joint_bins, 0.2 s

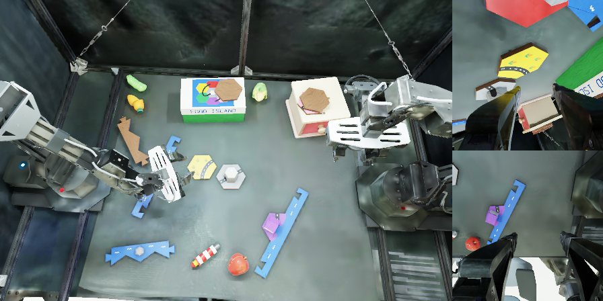R joints -4 -25 15 1 100 87, 3 -246 280, -1 -1 -100, 1 -100 1, 50. L joints -17 -3 51 61 44 95, 44 138 70, 53 -40 -75, 83 44 35, 37. Camera -271 19 890, 41 1 -91, 5 -100 1

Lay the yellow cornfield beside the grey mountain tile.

128 128 128 128 128 128 215 131 130 123 118 129 112 161
